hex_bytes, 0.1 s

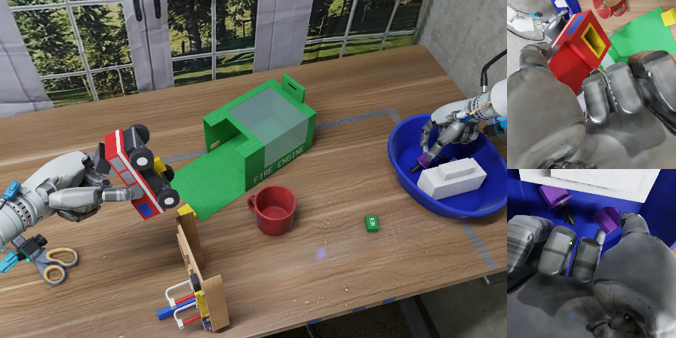R 407 795 656, -17 90 -39, -16 -42 -89, 26, tips -57 -143 233, -52 -177 234, -23 -143 136, -2 -144 133, 17 -151 126. L -175 545 390, 91 42 -1, -19 44 88, 46, tips -80 138 220, -88 205 222, -45 148 126, -24 150 123, -4 157 116. Camera 852, 0 79 61, 100 0 0

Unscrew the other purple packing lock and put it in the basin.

800800800800800800AE6800800800800800800800800800800800800800800800800800800800800800F30800800800800800800800800800800800800800800800
